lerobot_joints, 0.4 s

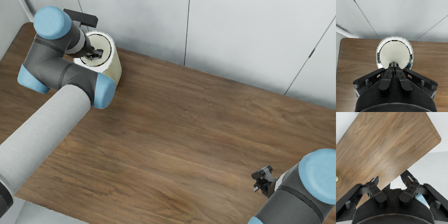R joints -205 -116 106 -79 -89 17, 324 -248 315, 0 2 -100, -67 -74 -1, 85. L joints -185 -77 102 -133 -88 -7, 630 336 155, 31 1 -95, 4 -100 0, 1. Camera 137 -81 1094, 38 13 -92, 32 -95 0
{"right_j1.pos": -205.1, "right_j2.pos": -116.5, "right_j3.pos": 105.9, "right_j4.pos": -78.8, "right_j5.pos": -89.0, "right_j6.pos": 17.2, "right_grip.pos": 100, "left_j1.pos": -185.4, "left_j2.pos": -77.4, "left_j3.pos": 102.3, "left_j4.pos": -132.9, "left_j5.pos": -87.6, "left_j6.pos": -7.4, "left_grip.pos": 2}

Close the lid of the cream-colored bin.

{"right_j1.pos": -205.1, "right_j2.pos": -116.5, "right_j3.pos": 105.9, "right_j4.pos": -78.8, "right_j5.pos": -89.0, "right_j6.pos": 17.2, "right_grip.pos": 100, "left_j1.pos": -185.6, "left_j2.pos": -76.6, "left_j3.pos": 103.0, "left_j4.pos": -134.1, "left_j5.pos": -87.4, "left_j6.pos": -7.6, "left_grip.pos": 0}
